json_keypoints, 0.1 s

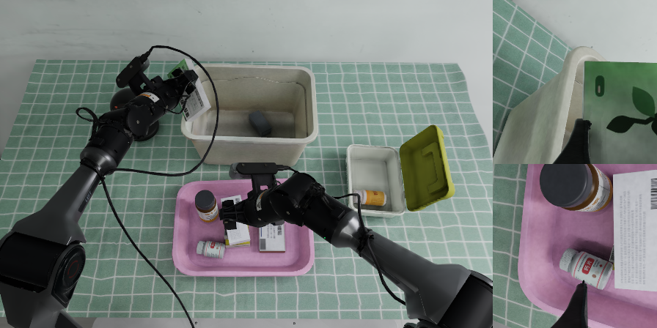R 250 5 157, 16 37 -92, 20 -92 -34, 73. L 532 143 242, 82 -32 -48, 11 -73 68, 61. Camera 5 -3 862, 46 0 -89, 0 -100 0
{"right": {"points": [231.1, -39.4, 267.1, 240.7, 47.8, 172.9, 259.0, -38.2, 141.4]}, "left": {"points": [433.4, 181.5, 299.5, 536.4, 114.1, 269.7, 527.3, 172.6, 215.0]}}

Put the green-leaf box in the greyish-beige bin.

{"right": {"points": [223.3, -9.2, 268.6, 239.6, 57.4, 159.7, 260.3, -32.2, 147.5]}, "left": {"points": [446.2, 152.7, 297.2, 536.2, 76.1, 253.9, 537.6, 139.3, 211.8]}}
